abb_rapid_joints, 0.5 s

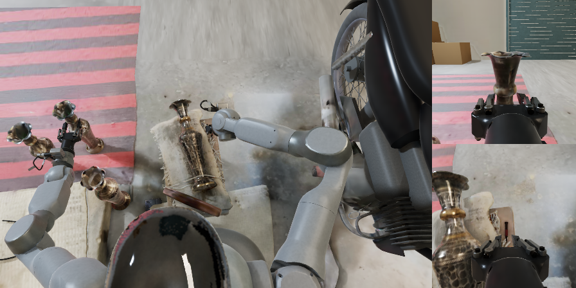R joints -149 -64 93 81 147 -21 42, 602 -65 324, 35 14 -93, 7 -99 -12, 23. L joints 26 -42 32 -38 -78 -26 10, 693 560 286, 97 7 -21, 7 -100 0, 50. Camera 43 -43 1472, 40 -3 -92, -3 -100 1
T_ROB_R: MoveAbsJ [-149.2,-63.7,93.1,81.2,146.7,-20.9,41.7], vmax, fine, tool0;
T_ROB_R: g_MoveTo 22.8;
T_ROB_L: MoveAbsJ [25.7,-42.1,32.1,-37.6,-77.9,-26.1,10.3], vmax, fine, tool0;
T_ROB_L: g_MoveTo 50.3;

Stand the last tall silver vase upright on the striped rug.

T_ROB_R: MoveAbsJ [-149.4,-63.7,93.0,81.1,146.6,-21.0,41.6], vmax, fine, tool0;
T_ROB_R: g_MoveTo 22.1;
T_ROB_L: MoveAbsJ [26.4,-44.1,28.9,-34.7,-75.7,-26.1,11.8], vmax, fine, tool0;
T_ROB_L: g_MoveTo 9.5;
